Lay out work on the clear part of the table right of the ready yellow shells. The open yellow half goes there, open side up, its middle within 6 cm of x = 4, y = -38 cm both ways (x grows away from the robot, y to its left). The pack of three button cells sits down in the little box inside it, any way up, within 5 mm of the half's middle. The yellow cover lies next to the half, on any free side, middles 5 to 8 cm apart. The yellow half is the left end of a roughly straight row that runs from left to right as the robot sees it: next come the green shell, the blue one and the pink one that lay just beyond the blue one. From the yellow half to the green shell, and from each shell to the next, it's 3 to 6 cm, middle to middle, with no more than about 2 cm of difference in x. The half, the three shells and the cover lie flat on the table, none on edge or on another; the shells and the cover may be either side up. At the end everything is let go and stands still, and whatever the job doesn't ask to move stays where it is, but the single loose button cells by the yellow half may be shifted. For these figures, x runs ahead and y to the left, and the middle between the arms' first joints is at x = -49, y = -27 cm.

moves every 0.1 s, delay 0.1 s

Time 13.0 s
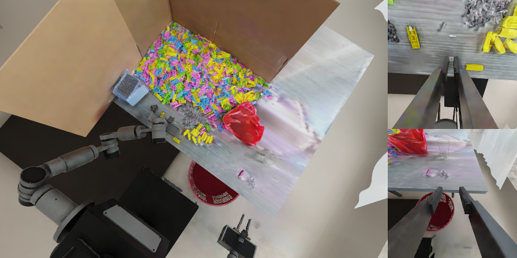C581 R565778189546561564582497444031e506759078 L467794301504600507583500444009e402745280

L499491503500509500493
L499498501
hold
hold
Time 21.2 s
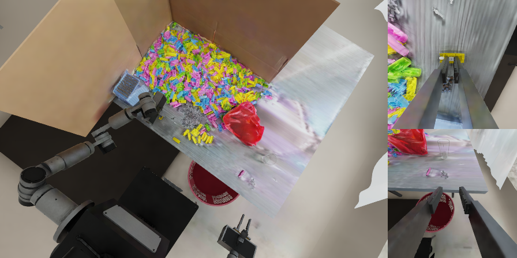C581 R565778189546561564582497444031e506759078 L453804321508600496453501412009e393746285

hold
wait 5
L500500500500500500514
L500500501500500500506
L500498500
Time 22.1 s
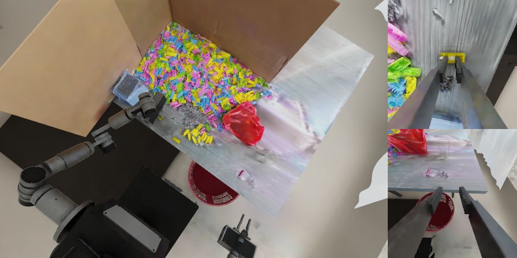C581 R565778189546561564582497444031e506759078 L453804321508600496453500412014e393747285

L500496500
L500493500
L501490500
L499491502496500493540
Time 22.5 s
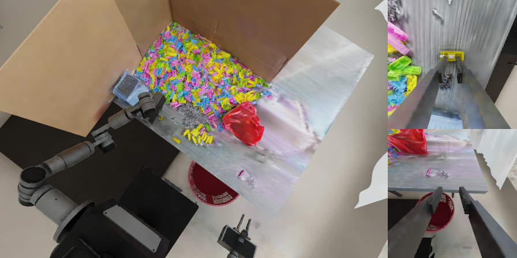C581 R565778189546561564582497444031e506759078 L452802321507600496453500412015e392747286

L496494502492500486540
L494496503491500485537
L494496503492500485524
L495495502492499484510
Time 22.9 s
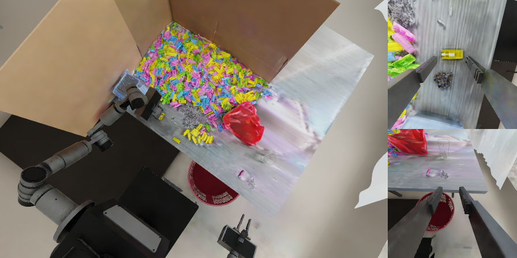C581 R565778189546561564582497444031e506759078 L451799321526595485453500412057e385749287

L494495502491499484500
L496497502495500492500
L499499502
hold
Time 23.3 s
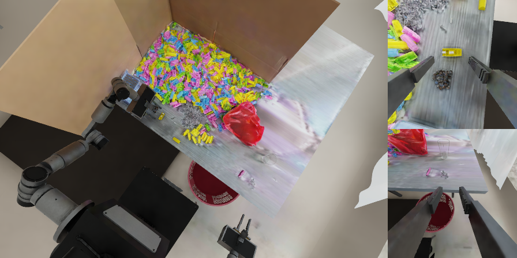C581 R565778189546561564582497444031e506759078 L449797322542588478453500412063e379752286

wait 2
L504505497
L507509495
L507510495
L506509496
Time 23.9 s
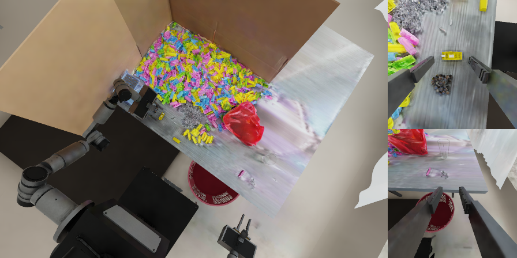C581 R565778189546561564582497444031e506759078 L451799321542588477453500412063e380752286

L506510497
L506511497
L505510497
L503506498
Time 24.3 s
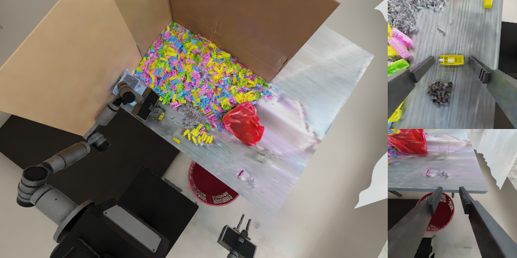C581 R565778189546561564582497444031e506759078 L454803320542588477453500412063e380753284

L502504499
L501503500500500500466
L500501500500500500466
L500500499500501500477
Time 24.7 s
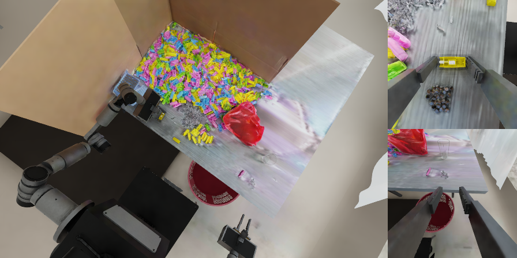C581 R565778189546561564582497444031e506759078 L455805319543588478453500411048e381754283

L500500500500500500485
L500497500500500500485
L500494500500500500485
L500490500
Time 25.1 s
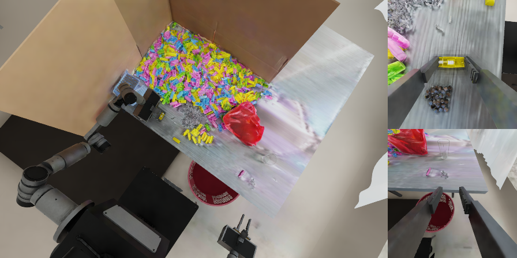C581 R565778189546561564582497444031e506759078 L454805319542588477453500412044e381754283

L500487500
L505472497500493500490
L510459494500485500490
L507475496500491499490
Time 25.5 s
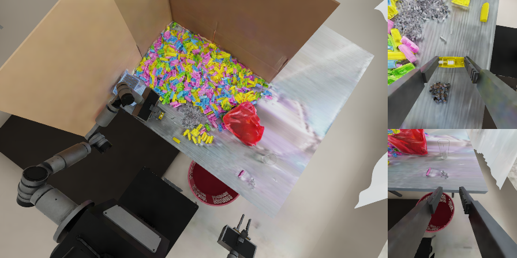C581 R565778189546561564582497444031e506759078 L456795318543588481460499408041e382753283

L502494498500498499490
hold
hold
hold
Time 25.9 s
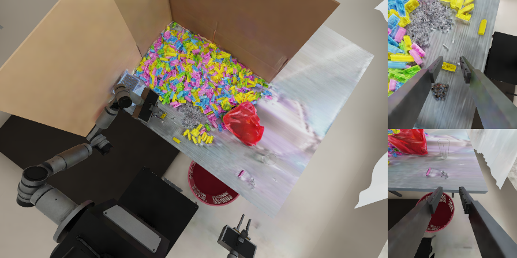C581 R565778189546561564582497444031e506759078 L457791317545587483465500406030e384754282

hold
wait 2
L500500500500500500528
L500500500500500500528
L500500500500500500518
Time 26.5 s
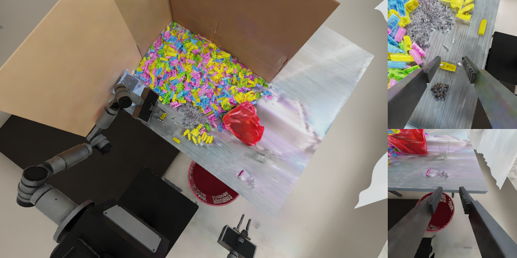C581 R565778189546561564582497444031e506759078 L457791317545587483465500406046e384754282

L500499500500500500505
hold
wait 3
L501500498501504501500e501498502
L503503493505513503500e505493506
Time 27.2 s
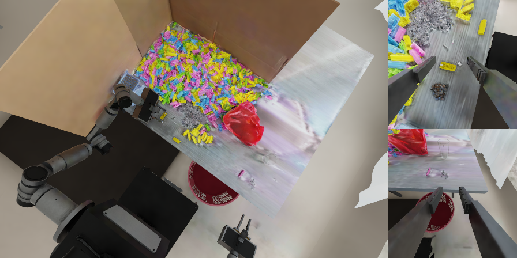C581 R565778189546561564582497444031e506759078 L457791317545588483464500407057e384753282

L505505490510524506500e509488510
L503507489513533510500e513482514
L499507492514537512500e514478515
L494506496514536513500e514478514
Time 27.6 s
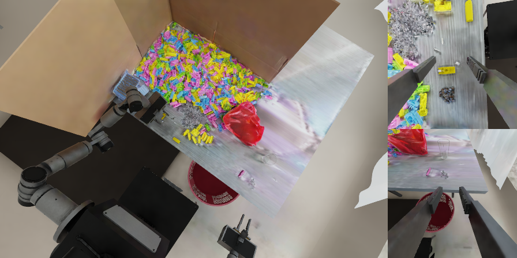C581 R565778189546561564582497444031e506759078 L458794313527595482429507429057e388748286

L490504502512532512500e512480512
L490502505509525510500e509483509
L494500504506515507500e506489506
L498500502502506503500e503495502
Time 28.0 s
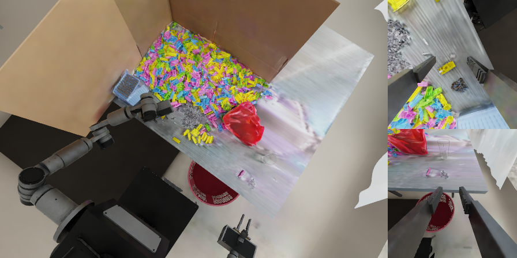C581 R565778189546561564582497444031e506759078 L455796313504599490406501467057e393740291

hold
hold
hold
hold
L500503499500499500469
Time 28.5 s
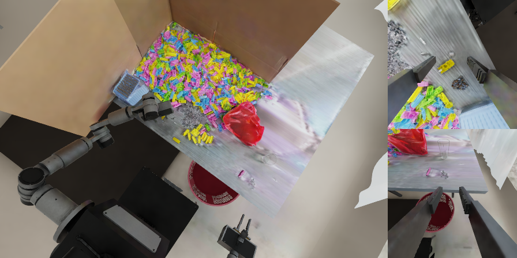C581 R565778189546561564582497444031e506759078 L454796313502600491405499470057e393739291

L500506499500499500469
L500506499500500500479
L500505499500500500492
L500505499
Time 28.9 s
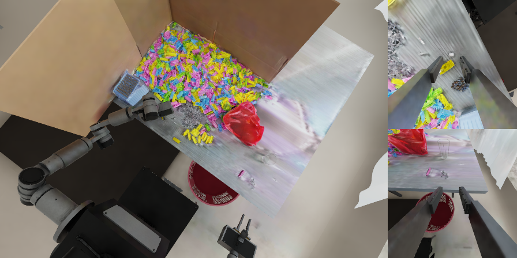C581 R565778189546561564582497444031e506759078 L454797313502600491405500469029e393740291

L501505499
L500505499
L500504499
L500504499
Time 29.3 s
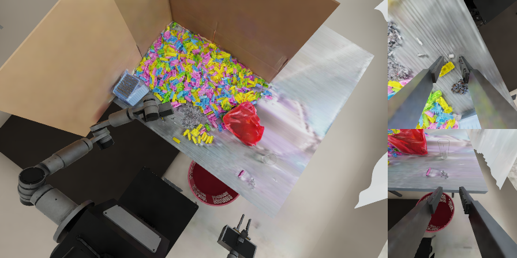C581 R565778189546561564582497444031e506759078 L454799313502600491405500469027e393741290

L500502500
L500502500
L500503500
L500503499
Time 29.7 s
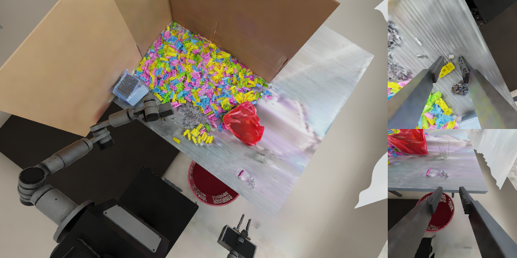C581 R565778189546561564582497444031e506759078 L454800312502600491405500469027e393741290

L500502499
L500502500
L500502500
L500502500
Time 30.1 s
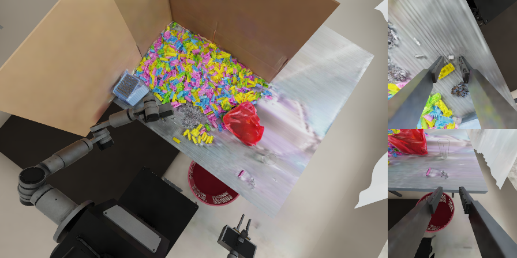C581 R565778189546561564582497444031e506759078 L454801312502600491405500469027e392742290

L500503500
L500503500
L500502500
L500502500
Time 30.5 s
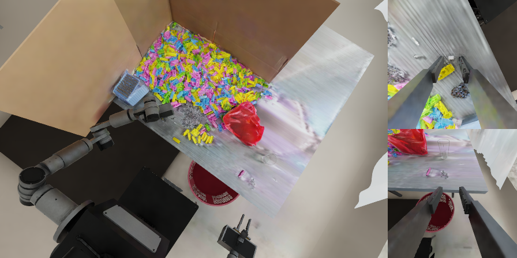C581 R565778189546561564582497444031e506759078 L454802312502600491405500469027e392742290

L500503500
hold
hold
hold
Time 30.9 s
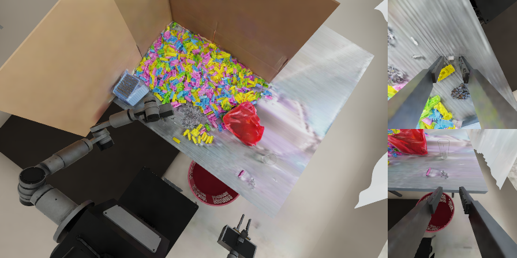C581 R565778189546561564582497444031e506759078 L454803312502600491405500469027e392742290

hold
L500501500
L500502500
L501502500
L501502500
hold
L500502500
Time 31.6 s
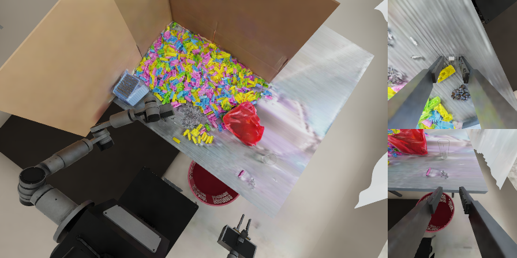C581 R565778189546561564582497444031e506759078 L455804312502600491405500469027e392742289

L500503500
L500503500
L500502500
L500502499
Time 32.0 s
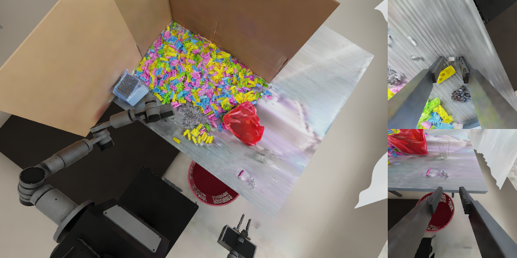C581 R565778189546561564582497444031e506759078 L455805312502600491405500469027e392743289

L500502500
L500502500
L500502500
L500503500
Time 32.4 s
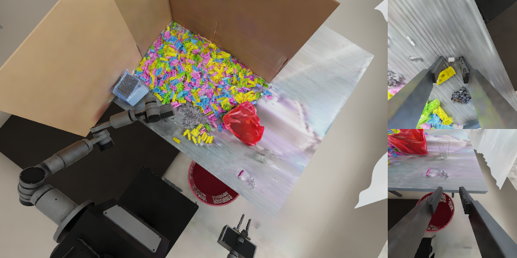C581 R565778189546561564582497444031e506759078 L455806312502600491405500469027e392743289

L500503500
L500500500
L500500500
L499501500
L499499500
L500498499
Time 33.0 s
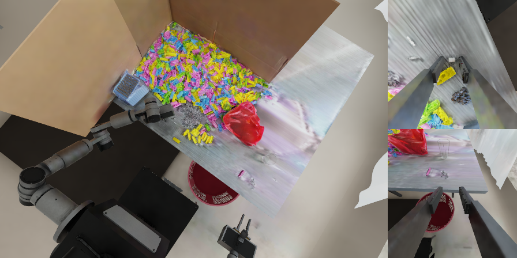C581 R565778189546561564582497444031e506759078 L455806312503600492405500469026e392743289

hold
L500497500
L501494501
L501496501500499500474
L500499500500499500474
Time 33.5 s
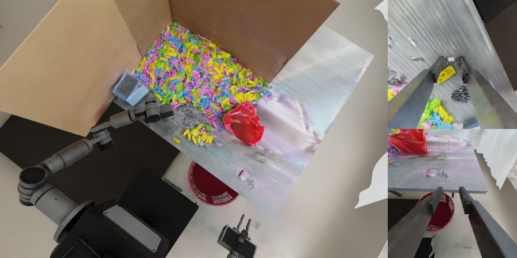C581 R565778189546561564582497444031e506759078 L455805312502600492405500469021e392743289

L500500500500500500485
L500500500500500500493
L500500500500500500493
L500500500500500500493
L500497500
L500493500
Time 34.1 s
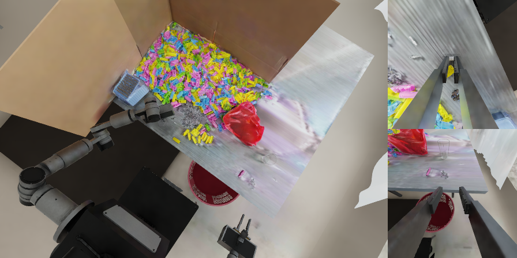C581 R565778189546561564582497444031e506759078 L455804312502600492405500469009e392743289

L500490499
L501488500
L501486502500492500493
L501484504500484500493
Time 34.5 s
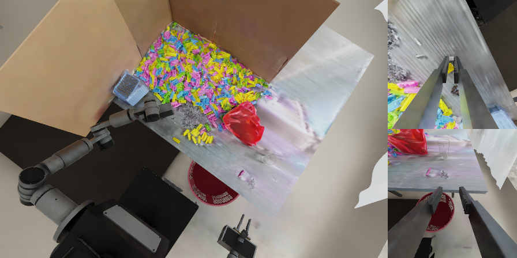C581 R565778189546561564582497444031e506759078 L455800312502600492406499466009e393741290

L501491503500491500493
L500498501
hold
hold
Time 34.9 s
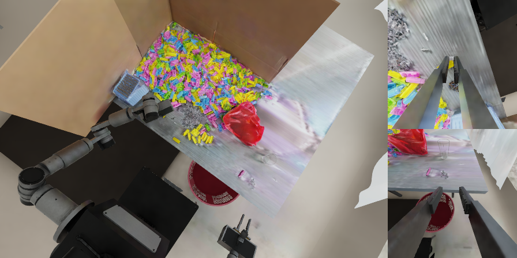C581 R565778189546561564582497444031e506759078 L455796313503600492410500456009e394740290

L503501507500491499493e503501497
L506505520501473499493e510502491
L505509526500461500493e515503487
L501509519499469501493e512502489
L500505507500488500493e505501495
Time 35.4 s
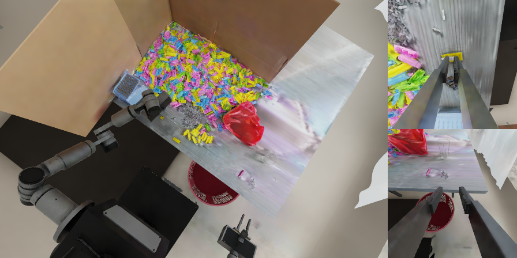C581 R565778189546561564582497444031e506759078 L456799321506600494435499424009e398741287

hold
hold
hold
hold
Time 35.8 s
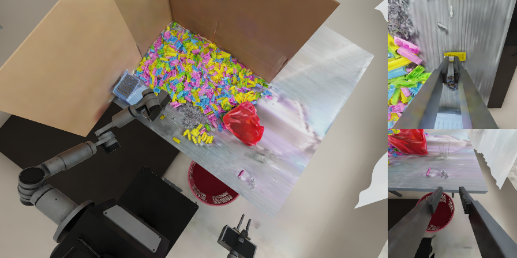C581 R565778189546561564582497444031e506759078 L457800322507600495440500420009e399742285

L499501500
hold
L499502500
L499502499
L499503499
L499503500
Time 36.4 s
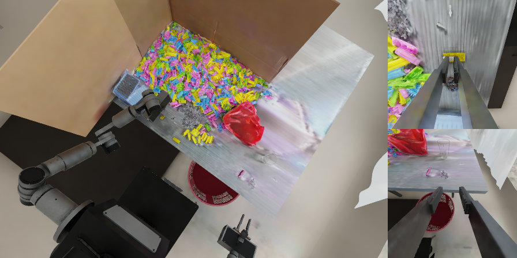C581 R565778189546561564582497444031e506759078 L456800322507600495440500420009e398742285

L499502500
L499502499
L499502499
L499503500
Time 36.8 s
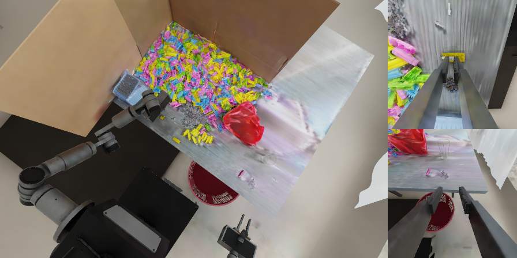C581 R565778189546561564582497444031e506759078 L456801321507600495440500420009e398743285

L499502500
hold
hold
hold
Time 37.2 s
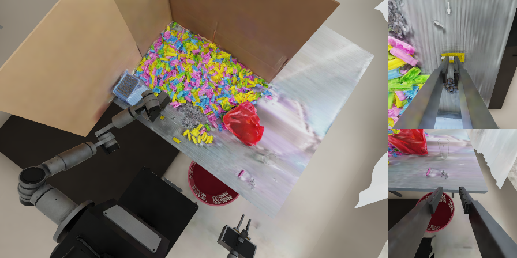C581 R565778189546561564582497444031e506759078 L456802321507600495440500420009e398743285

hold
L499501500
L499502499
L499502499
L499502500
L500503500
L500500500
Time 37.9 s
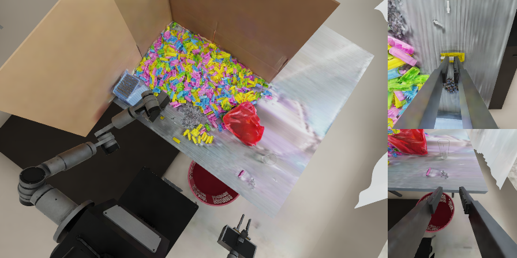C581 R565778189546561564582497444031e506759078 L456802321507600495440500420009e397744284

L500500500
hold
L500500500
L500498499
hold
L499500500
L498501500
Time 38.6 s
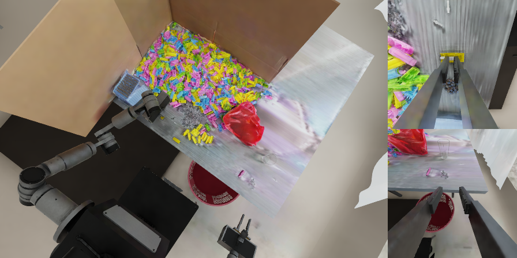C581 R565778189546561564582497444031e506759078 L456802321507600495440500420009e397744284

hold
hold
L500501499
L500502499
L500502500
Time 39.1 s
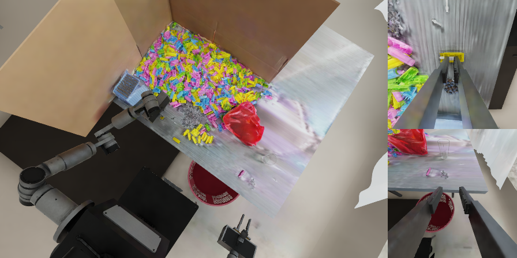C581 R565778189546561564582497444031e506759078 L455803321507600495440500420009e397744284

L500503500
L500503500
L500502500
L500502500
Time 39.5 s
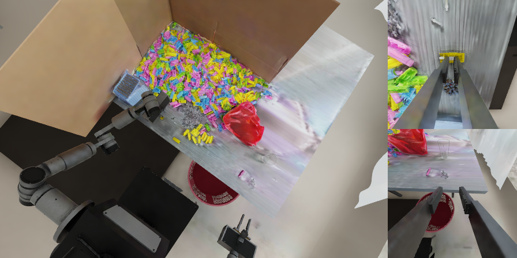C581 R565778189546561564582497444031e506759078 L455804321507600495440500420009e397745284

L500503500
L500500500
L500500500
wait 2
L500501500500500500514
L500501500500500500506
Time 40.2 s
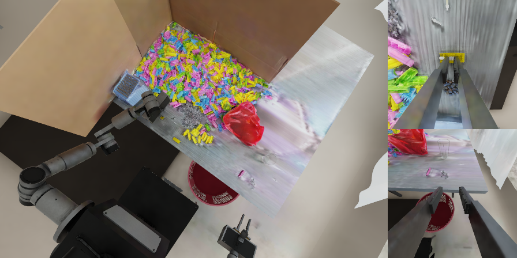C581 R565778189546561564582497444031e506759078 L456804321507600495440500420011e397745284

L500499499
L500497499
L500493500
L500490500
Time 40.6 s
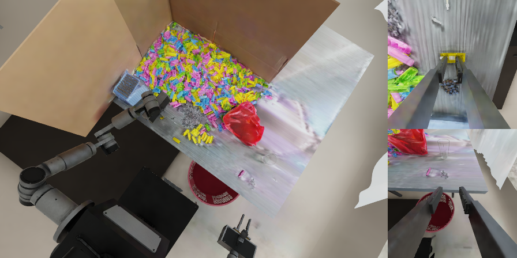C581 R565778189546561564582497444031e506759078 L455804321507600495440501420015e397745284

L498492501495500494540
L497495502490499487540
L496495503489498486537
L495496502489499486524
